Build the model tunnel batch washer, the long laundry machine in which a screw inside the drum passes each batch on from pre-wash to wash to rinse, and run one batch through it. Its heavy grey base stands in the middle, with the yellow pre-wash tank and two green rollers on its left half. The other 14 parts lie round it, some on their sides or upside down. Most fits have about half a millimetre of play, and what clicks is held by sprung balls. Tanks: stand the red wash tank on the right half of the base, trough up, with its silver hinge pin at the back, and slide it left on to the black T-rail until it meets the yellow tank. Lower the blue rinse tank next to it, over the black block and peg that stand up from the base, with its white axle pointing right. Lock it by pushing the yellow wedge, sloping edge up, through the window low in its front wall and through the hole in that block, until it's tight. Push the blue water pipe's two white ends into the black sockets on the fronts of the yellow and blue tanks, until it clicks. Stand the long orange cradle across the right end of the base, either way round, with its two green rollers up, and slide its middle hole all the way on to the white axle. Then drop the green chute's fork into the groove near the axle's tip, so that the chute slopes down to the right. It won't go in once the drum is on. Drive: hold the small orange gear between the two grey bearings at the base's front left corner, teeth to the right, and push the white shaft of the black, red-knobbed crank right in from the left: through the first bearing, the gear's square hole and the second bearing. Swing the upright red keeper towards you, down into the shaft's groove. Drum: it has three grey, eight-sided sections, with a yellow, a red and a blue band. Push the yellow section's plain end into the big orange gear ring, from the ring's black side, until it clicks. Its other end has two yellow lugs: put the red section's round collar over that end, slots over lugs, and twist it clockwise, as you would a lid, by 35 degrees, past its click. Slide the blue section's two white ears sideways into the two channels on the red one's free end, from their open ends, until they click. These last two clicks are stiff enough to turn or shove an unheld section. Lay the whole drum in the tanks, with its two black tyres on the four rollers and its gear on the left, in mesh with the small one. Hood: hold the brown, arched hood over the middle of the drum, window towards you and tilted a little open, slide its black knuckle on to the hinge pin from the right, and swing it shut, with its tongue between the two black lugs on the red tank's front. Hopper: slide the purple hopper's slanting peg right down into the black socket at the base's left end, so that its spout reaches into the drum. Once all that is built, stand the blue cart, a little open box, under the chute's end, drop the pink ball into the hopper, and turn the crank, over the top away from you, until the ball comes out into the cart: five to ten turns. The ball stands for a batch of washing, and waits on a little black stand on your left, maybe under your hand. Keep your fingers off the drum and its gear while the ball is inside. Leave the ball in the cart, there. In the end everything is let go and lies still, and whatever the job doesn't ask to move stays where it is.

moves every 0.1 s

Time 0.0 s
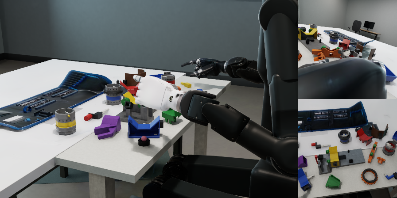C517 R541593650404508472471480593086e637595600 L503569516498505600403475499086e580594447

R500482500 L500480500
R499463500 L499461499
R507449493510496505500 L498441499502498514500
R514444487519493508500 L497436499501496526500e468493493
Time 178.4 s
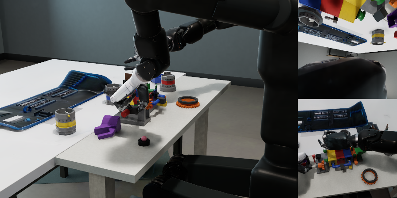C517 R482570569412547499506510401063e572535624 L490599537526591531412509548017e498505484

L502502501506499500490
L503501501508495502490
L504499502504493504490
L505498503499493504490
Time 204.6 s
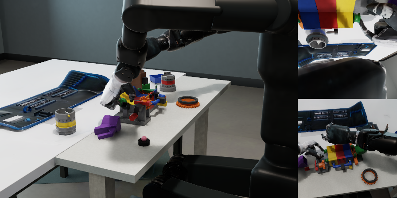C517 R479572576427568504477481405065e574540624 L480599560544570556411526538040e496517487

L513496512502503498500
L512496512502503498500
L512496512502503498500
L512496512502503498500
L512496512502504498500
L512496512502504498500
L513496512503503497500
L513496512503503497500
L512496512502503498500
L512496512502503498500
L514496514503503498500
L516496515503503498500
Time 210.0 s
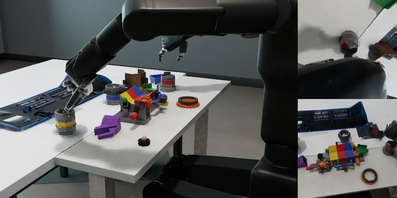C517 R522581641495594534401499489065e605547643 L441595532450585513524499597070e497521479

L499502497
L500502497
hold
L498498499
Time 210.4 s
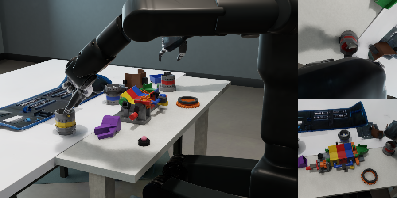C517 R522581641495594534401499489065e605547643 L441596531450586512523500597070e497521479

L498498500
L498498500
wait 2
L497505501
L495509501
L496512502
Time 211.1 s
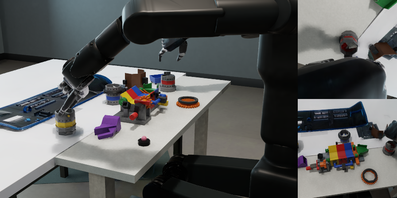C517 R522581641495594535401499489065e605547643 L437597530447584510522502598070e497523480

L500513504500502497500
L501509504
L500508503
L500508504
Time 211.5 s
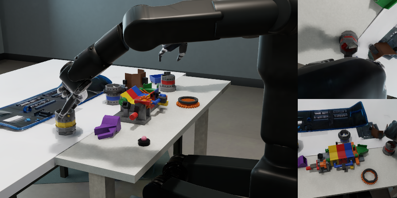C517 R522581641495594535401499489065e605547643 L436600530449585511523502597070e497528482

L499509504
L501508504
L502506504
L503503504
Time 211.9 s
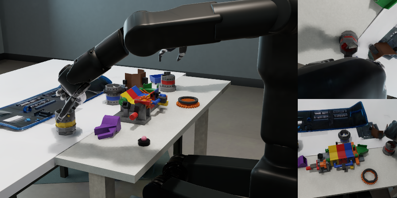C517 R522581641495594535401499489065e605547643 L435602530449585510523502597070e497531484

L503502503501500499460
L503501503501500499460
L502501503501500499460
L502501502501500499460
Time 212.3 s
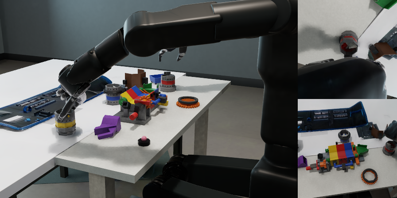C517 R522581641495594535401499489065e605547643 L436602531449585511523501597057e497531484

L501501501501500500460
hold
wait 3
L502482501
L502463502
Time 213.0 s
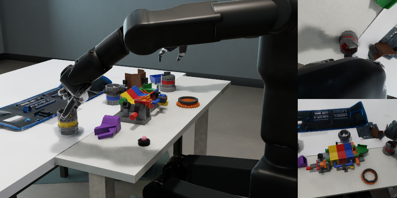C517 R522581641495594535401499489065e605547643 L438601532451587512524500597057e497528483

L511447511504504499490
L515435516509507499490
L529447524509511498490
L539460530507513498490
